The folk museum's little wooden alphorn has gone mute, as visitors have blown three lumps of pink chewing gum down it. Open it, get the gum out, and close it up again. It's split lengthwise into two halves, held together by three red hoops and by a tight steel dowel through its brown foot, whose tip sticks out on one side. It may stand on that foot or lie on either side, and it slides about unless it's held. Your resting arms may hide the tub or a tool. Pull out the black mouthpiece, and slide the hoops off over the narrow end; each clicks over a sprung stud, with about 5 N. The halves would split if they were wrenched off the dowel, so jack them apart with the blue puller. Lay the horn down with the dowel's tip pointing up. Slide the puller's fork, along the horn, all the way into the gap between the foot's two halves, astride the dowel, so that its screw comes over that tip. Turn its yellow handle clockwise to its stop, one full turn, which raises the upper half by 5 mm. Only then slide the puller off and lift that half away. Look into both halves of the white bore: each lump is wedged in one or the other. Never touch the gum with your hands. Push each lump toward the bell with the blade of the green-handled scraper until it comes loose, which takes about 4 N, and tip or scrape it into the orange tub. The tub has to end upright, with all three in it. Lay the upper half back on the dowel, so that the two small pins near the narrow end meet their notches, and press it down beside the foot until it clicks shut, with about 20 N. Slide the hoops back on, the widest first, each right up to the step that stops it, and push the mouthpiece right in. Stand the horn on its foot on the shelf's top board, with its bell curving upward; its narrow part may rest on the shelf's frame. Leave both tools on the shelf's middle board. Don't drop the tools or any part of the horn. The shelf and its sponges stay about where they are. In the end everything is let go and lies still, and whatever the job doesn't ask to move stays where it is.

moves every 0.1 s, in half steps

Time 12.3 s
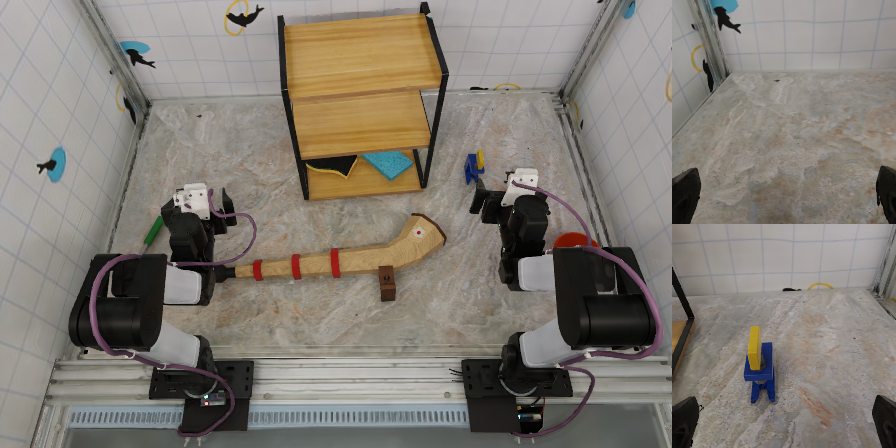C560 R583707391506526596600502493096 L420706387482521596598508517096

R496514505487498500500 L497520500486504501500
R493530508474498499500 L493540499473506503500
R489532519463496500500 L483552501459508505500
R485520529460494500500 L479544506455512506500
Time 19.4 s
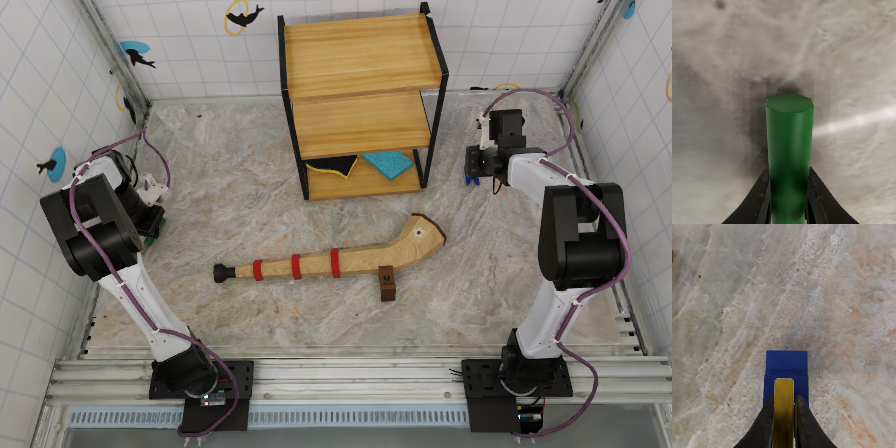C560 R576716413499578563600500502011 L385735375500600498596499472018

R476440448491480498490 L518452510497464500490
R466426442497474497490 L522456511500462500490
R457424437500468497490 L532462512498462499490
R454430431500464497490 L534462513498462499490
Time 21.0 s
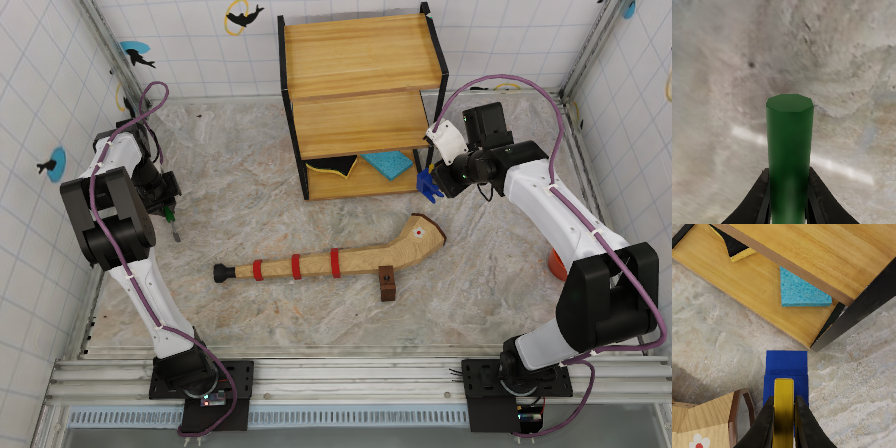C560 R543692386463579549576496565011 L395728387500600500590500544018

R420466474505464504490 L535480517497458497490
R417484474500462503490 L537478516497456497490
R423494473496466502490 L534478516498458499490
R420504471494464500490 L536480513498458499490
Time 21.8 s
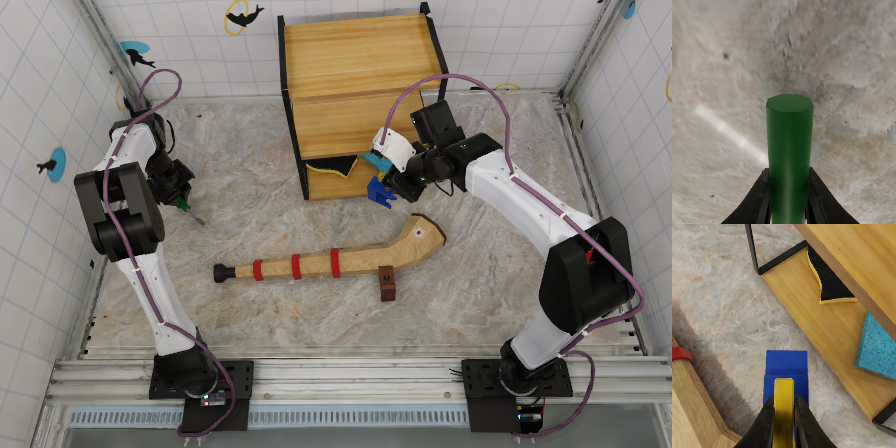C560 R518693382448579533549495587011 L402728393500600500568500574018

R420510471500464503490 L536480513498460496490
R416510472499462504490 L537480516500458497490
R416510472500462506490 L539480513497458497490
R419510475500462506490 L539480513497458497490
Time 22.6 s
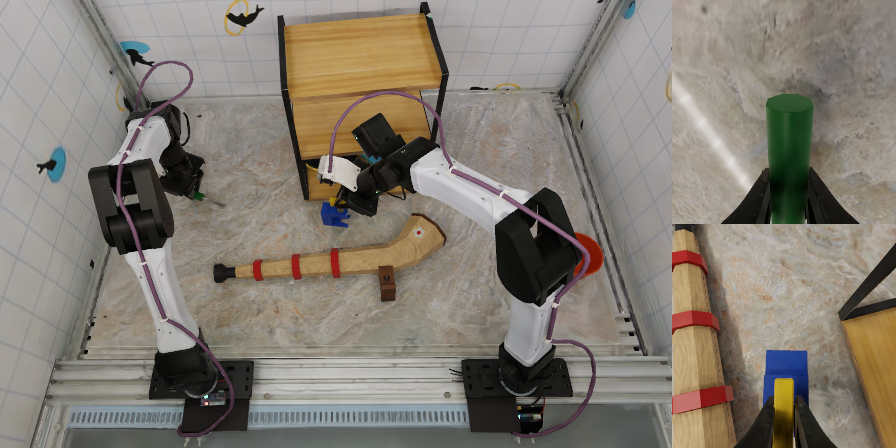C560 R493703375440579511514497599011 L408728399500600501537499593018

R415522482499460510490 L539480513498456496490
R421522485499464510490 L539482513498458496490
R427524487498466509490 L545482512497454497490
R431522488496470507490 L546482513495450496490
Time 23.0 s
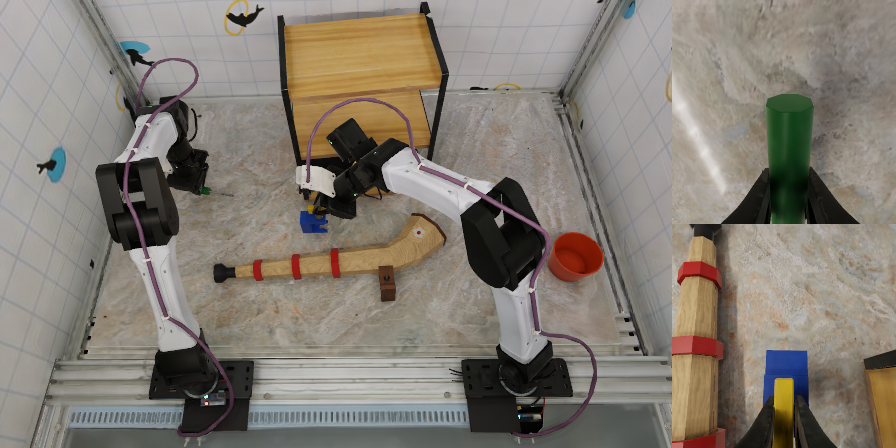C560 R481709376437578501498497600011 L411728402500600502519498598018

R451510490498478506490 L539482507495460496490
R476504482495486503490 L540484505495456496490
R495496478493490502490 L541484504495452496490
R498492480493494502490 L548486512498446496490
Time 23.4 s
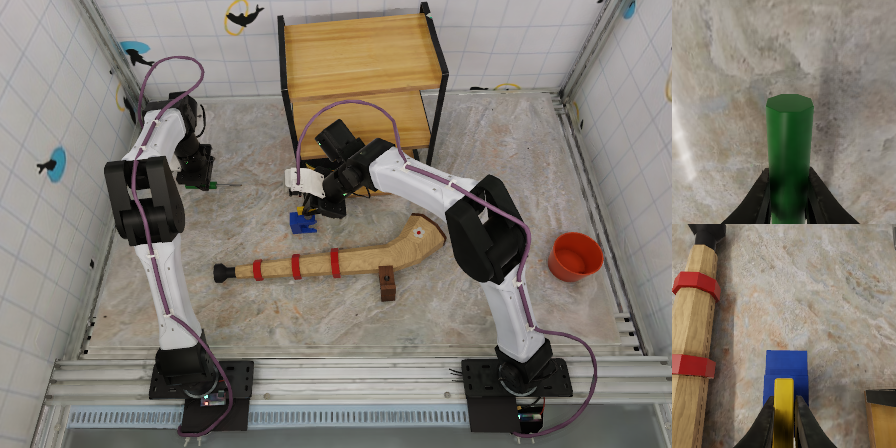C560 R476711376436577499493495600011 L414728405500600502501498600018

R497492482493494502490 L549488513498444496490
R499492483493496502490 L542488507497456497490
R500494484494496500490 L536488504497460497490
R502498486493498499490 L533488502495464496490
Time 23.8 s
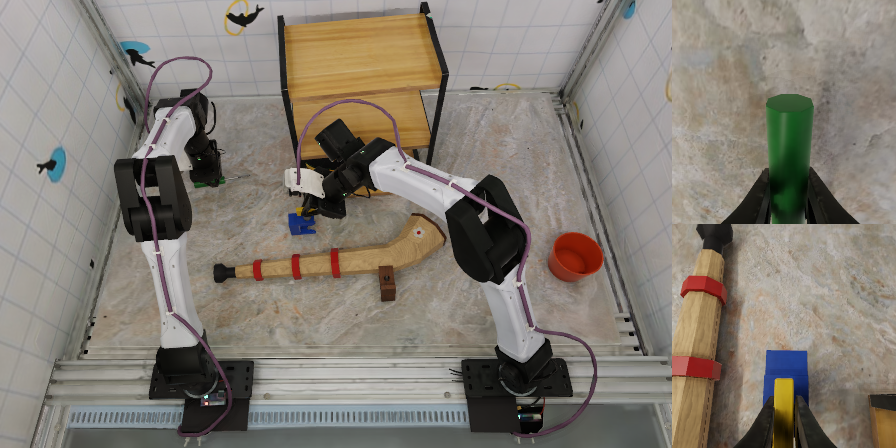C560 R476710375436576496491497600011 L419729408500600503478497598018

R501498490 L531488500495466496490
R500498494 L533488499494470498490
R500500497 L534490497494476498490
L534490497496480499490
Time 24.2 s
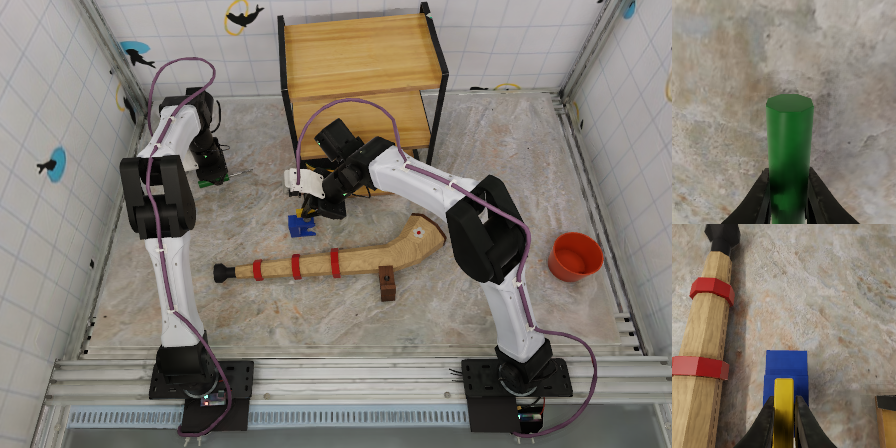C560 R476709374436576495490499600011 L421730410500600503466497594018

L533490499496482499490
L527488497496486499490
L521484494496490499490
L518484489496492499490
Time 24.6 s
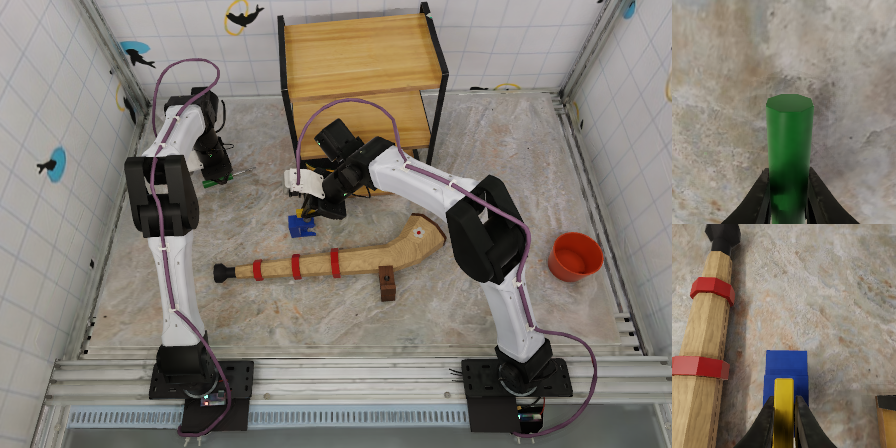C560 R476709374436576495490499600011 L422731411500600503462497592018

L518482489496494499490
L518482489
L518482489
L516484490
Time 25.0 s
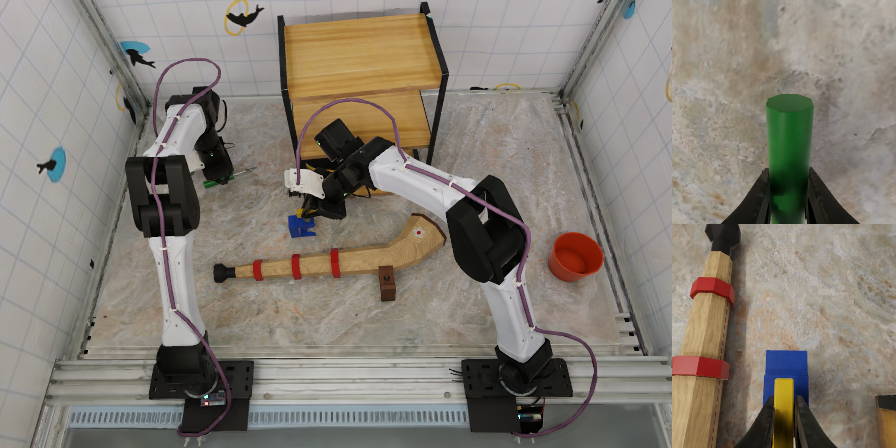C560 R476709374436576495490499600011 L423730411500600502460498592018

L511486493
L505490494
L500492497
L500494500
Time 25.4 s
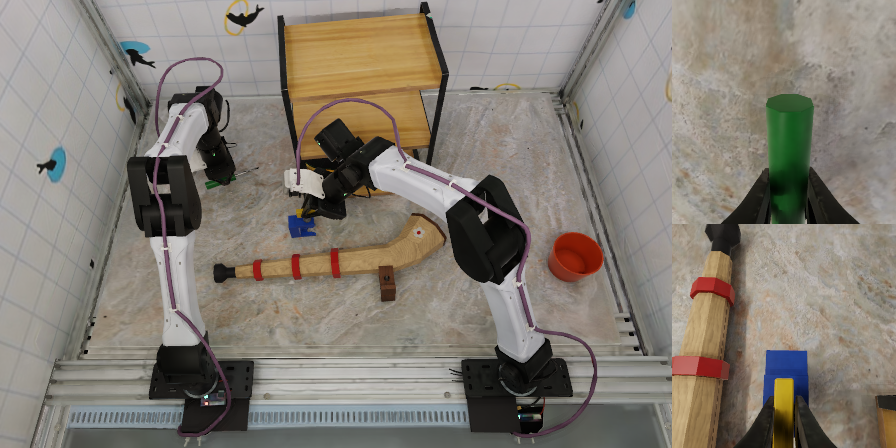C560 R476709374436576495490499600011 L424729410500600500459500591018

L499494502
L499494502
L499494502
L499494502
L499494502
L499494502
L500494503
L502494501
L500494503
R499510502502498501490 L499504507504500501490
R495518503503496503490 L498514511507500501490
R495530503502494504490 L498526509506498500490
R496540505 L499536504
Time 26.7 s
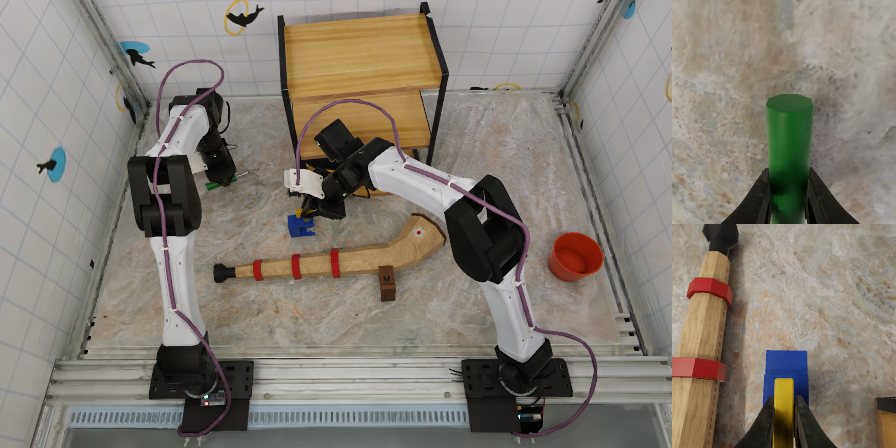C560 R475711374435576495490499599011 L424731410500600500459500591018

R499542502 L499532504
R500538500 L500528506504500501490
R498528499500496503490 L501522508
R498524499 L500520506503500500490
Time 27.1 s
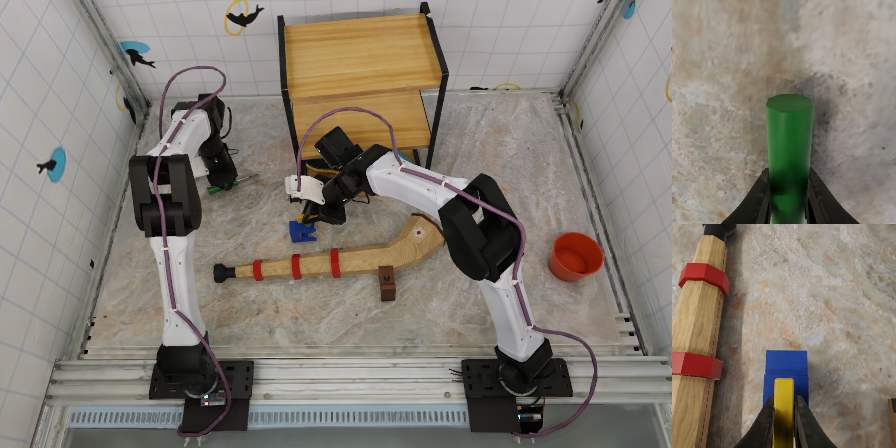C560 R476715374436577494490500599011 L424734409500600501459499591018

R498518499 L499518504
R500516500 L499514504
R500512500500496503530 L502514504502500501528
R500510500500496503530 L502514504502500501528
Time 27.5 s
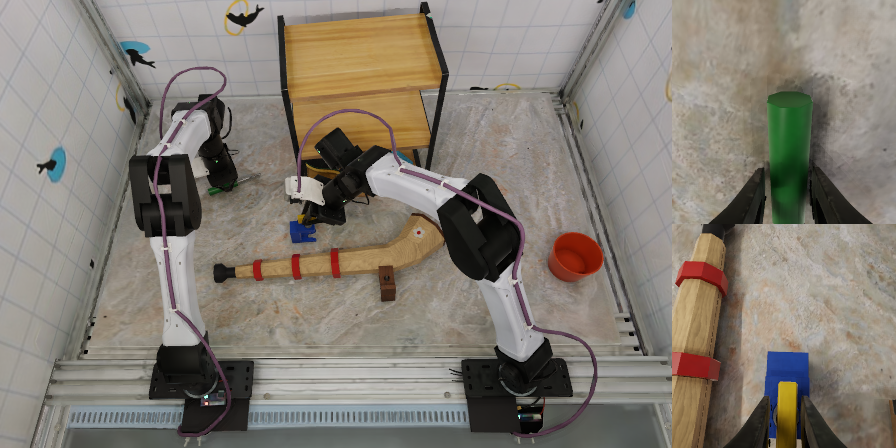C560 R475716374436576494490499599028 L424735409500600501459499591035

R501510498502496501523 L500514503502500501519
R501512498 L499514502
R501512498 L498512499
R503512497 L500510500
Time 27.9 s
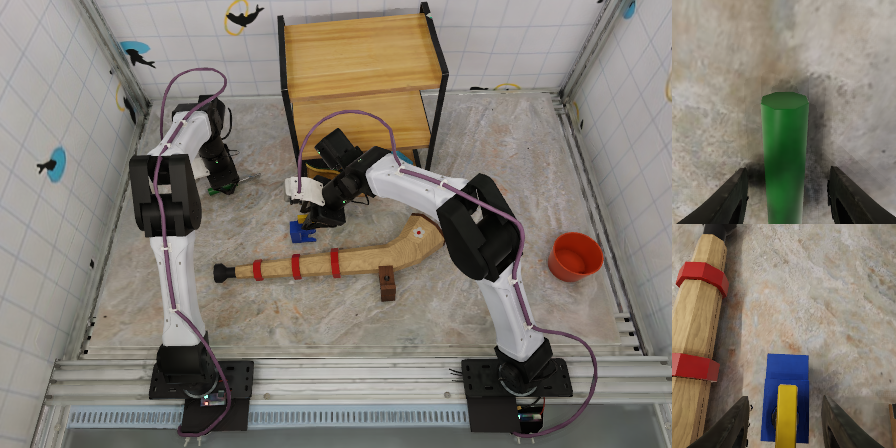C560 R475717374435576493488498599040 L424735410500600502459498591044

R503510497 L500508500
R501504498 L500508500
R517488499498500499500 L498486493497500500500
R531474495497498497500 L498466487494500500500
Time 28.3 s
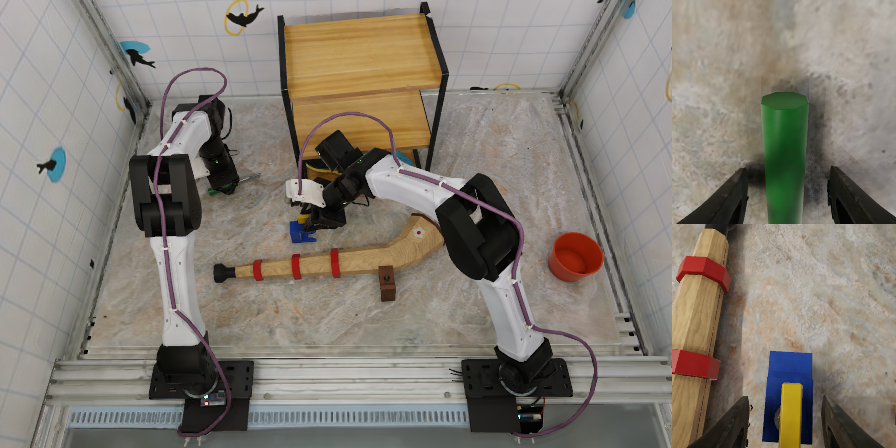C560 R475718374435576493487498599040 L424735410500600502459498591044

R556462484490500494500 L496444489499510502500
R579450478484504491500 L497424492500520503500
R571448479487506494500 L497428495503520503500
R572444465485508493500 L495426493506530505500
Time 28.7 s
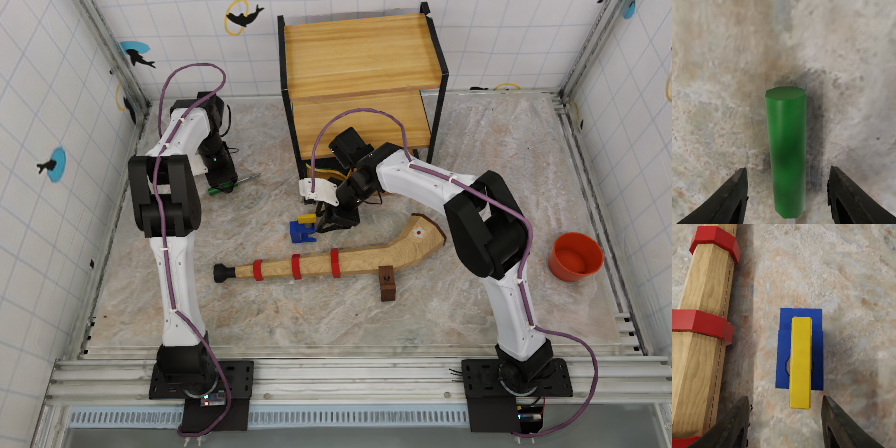C560 R484718373438578489489506599040 L424732409500600501464499593044

R573448449484508491500 L492430485508538507500
R571456445479506490500 L492440482505538507500
R577464444476510488500 L488448477503542508500
R581472443474510488500 L485456477502546510500
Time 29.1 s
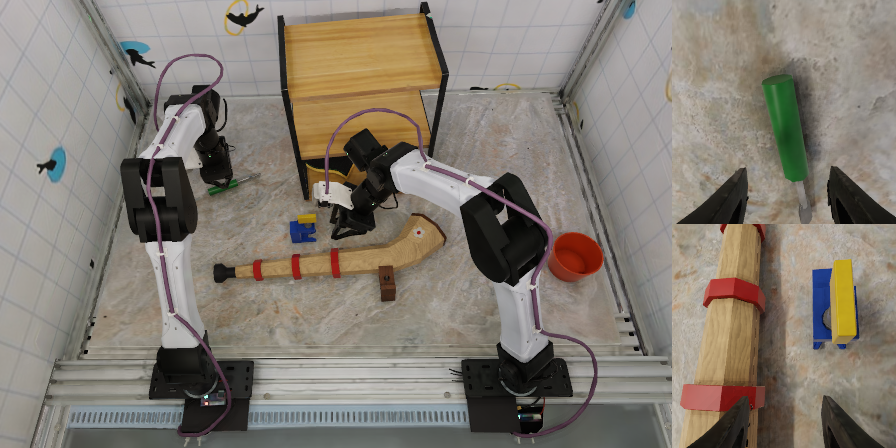C560 R493717367442580483492515599040 L425726408500600504479496598044

R575476440474510488500 L485462477502542510500
R581478446469510487532 L484458479505546512500
R584482451466510487532 L481452479510550513500
R568478461474508491517 L482456487508540512500
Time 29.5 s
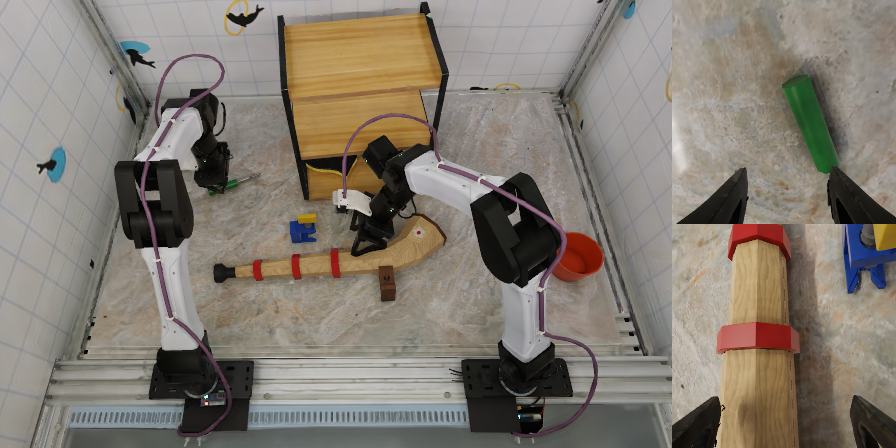C560 R504720361446580475499530596072 L424724403499600504499496600044

R560480473478508492500 L481452492511544512500
R550480485481506494500 L478454492512548513500
R539478486484506497500 L476454482511554515500
R529478485487504497500 L473448482513558516500
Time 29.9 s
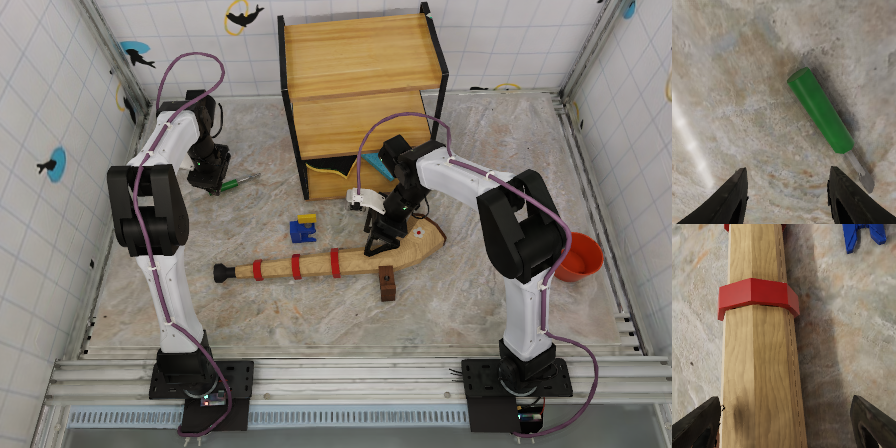C560 R510720362446580472503535594072 L424720400499600507521494598044

R517480480490502497500 L472448484515558516500
R511480478490500497500 L472450484514560517500
R513480479490500497500 L473452482514560517500
R511480481490500497500 L475452486514560517500
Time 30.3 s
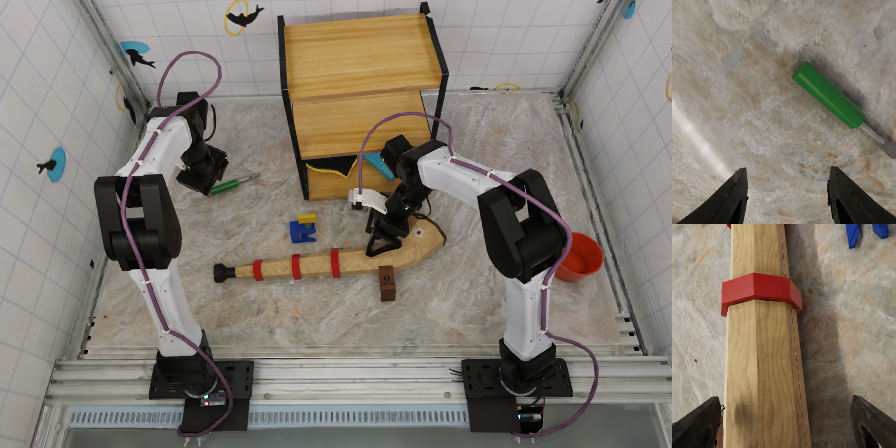C560 R510720361447579471503536593072 L423716396498599511543491590044

R509480484493500496500 L475454484514560517525
R506482490 L475454484514560517525
R503482497 L476454482514560517513
R500484503 L477456483514560517500
